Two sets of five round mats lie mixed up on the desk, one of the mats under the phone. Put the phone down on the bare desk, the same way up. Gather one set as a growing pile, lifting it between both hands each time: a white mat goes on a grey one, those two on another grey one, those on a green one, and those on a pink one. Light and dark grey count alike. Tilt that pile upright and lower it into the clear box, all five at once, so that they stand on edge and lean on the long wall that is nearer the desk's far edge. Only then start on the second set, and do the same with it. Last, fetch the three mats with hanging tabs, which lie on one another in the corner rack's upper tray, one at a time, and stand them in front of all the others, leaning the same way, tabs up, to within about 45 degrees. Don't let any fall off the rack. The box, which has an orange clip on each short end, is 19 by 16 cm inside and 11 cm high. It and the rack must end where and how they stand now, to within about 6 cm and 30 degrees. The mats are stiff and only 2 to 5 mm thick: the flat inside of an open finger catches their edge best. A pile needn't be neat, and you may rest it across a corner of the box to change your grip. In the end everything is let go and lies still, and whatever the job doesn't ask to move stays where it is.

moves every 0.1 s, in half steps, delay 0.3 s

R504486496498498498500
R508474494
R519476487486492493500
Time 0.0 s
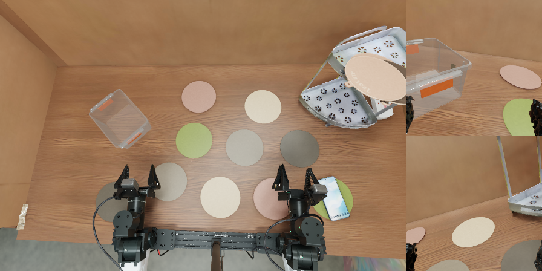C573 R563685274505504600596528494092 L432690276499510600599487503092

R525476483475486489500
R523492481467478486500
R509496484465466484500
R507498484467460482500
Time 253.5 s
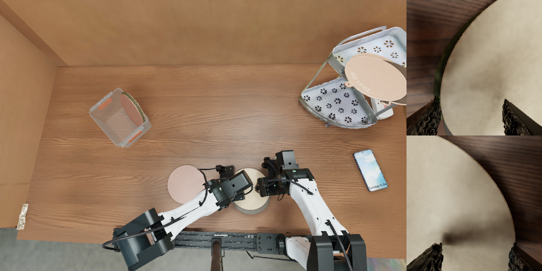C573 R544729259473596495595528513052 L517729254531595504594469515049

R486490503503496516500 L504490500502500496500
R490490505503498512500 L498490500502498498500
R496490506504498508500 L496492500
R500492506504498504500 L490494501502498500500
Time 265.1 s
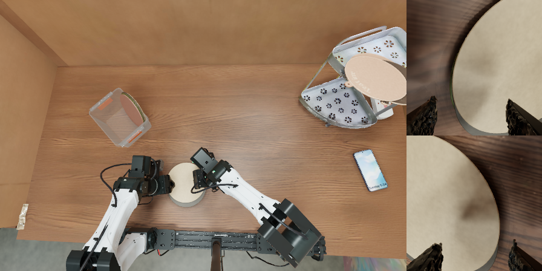C573 R484724265466594495593534514052 L450724260533594505593467515055

R498484496533530512500 L500496502514504493500
R495496488531532510500 L504500498514506493500
R497504490533536510500 L506508496514506491500
R500506494533538510500 L507518486510506491500
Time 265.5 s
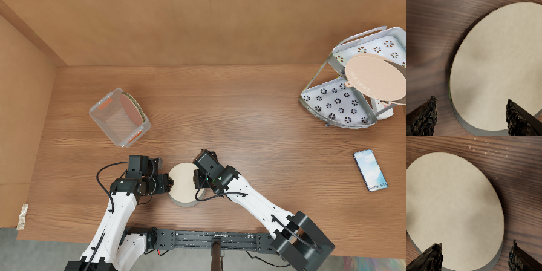C573 R483718267458590511591540513052 L449720263533593513593465511055

R504508496533540510500 L505522484508506492500
R504508498535542510500 L507524486510506491500
R508518500530540506500 L507526486508506492500
R512524499526536505500 L507528482506506492500
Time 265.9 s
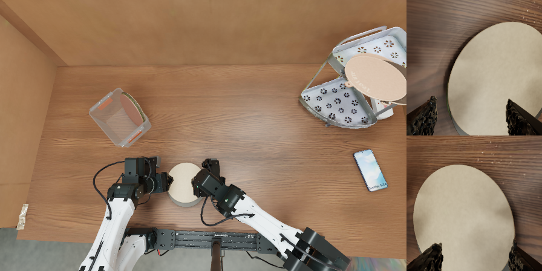C573 R481719265454580537588547508052 L449719266536590524592462504055

R512528503522532501500 L507530482502506492500
R512530501518526499500 L507528480502506492500
R510534501514520497500 L507530478498504494500
R510532499510516497500 L507534476494504494500
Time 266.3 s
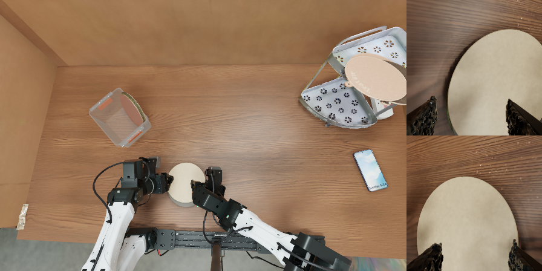C573 R481720264456571555586551502052 L449720267539587529591459499055

R508530498508514498500 L507536478494502494500
R506530496508512498500 L507540476492502494500
R504528494506510498500 L507540472490502495500
R504524494504506496500 L507534472490502495500
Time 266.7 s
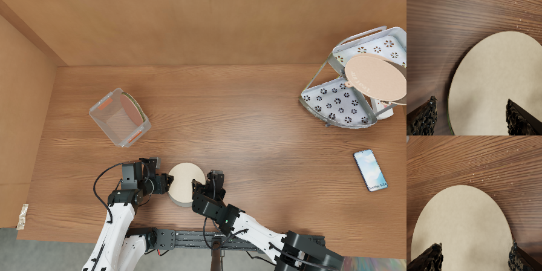C573 R482722265459568562585552499052 L450721268540586531591459497055

R502520494502504496500 L507528472492502494500
R500516494 L507524474492502496500
R500518494 L507524474492502496500
R500518494 L507522476492500496500
